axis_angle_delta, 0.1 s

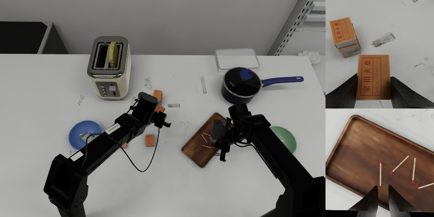R 319 -186 52, 12 38 -92, 96 -28 1, 12. L 433 44 93, 61 -34 -72, -48 -88 2, 37. Camera -14 23 902, 50 0 -87, 0 -100 1

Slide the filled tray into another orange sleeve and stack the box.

right position: -0.7 -0.5 -0.3; rotation: -0.61 0.79 0.01 2.4; gripper: 1.1
left position: 3.9 1.2 0.1; rotation: 0.08 0.04 1.00 16.5; gripper: 3.5
